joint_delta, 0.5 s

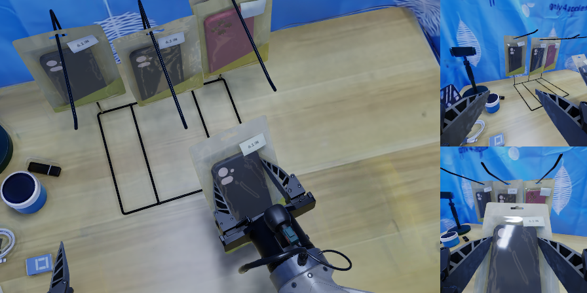R joints -92 -46 26 -121 23 -5 -49, 349 -26 171, 94 31 -15, 31 -95 0, 72. L joints 159 -67 -110 -130 -28 -13 -10, 277 269 183, 96 -18 -22, -19 -98 0, 82. Camera 103 37 859, 39 -6 -92, -14 -99 0

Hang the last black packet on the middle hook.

R505457485585349329557460 L500500500500500500500501
